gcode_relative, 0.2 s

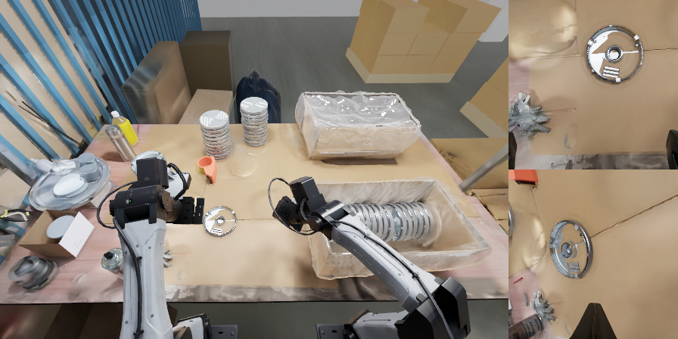R 323 -4 195, 43 50 -76, -29 -71 -63, 0. L 275 271 297, 46 -1 -89, -3 -100 0, 98. Camera -43 69 838, 66 0 -75, -1 -100 0

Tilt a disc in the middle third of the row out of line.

T1 G91 G1 X6.1 Y-35.4 Z22.6 A-5.3 B-0.3 C1.3 S0.3
T2 G91 G1 X0.0 Y0.0 Z0.0 A0.0 B0.0 C0.0 S98.1
